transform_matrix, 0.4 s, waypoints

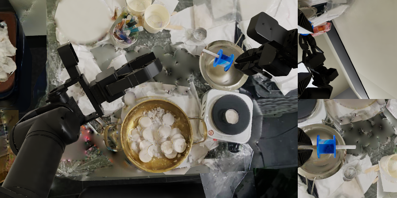R 400 -187 116, 11 27 -96, 92 -39 0, 7. L 387 43 179, 41 -87 25, -48 2 88, 72. Camera 160 190 877, 19 -17 -97, -3 -99 17
right matrix: 0.372 0.922 0.112 0.400 0.881 -0.388 0.271 -0.187 0.294 -0.002 -0.956 0.116; gripper: 0.007
left matrix: 0.772 -0.481 0.415 0.387 0.484 0.022 -0.875 0.043 0.412 0.876 0.250 0.179; gripper: 0.072

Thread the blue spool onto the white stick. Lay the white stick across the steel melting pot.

right matrix: 0.394 0.911 0.120 0.400 0.871 -0.412 0.268 -0.201 0.293 -0.001 -0.956 0.107; gripper: 0.000
left matrix: 0.773 -0.482 0.413 0.386 0.483 0.024 -0.876 0.042 0.412 0.876 0.251 0.179
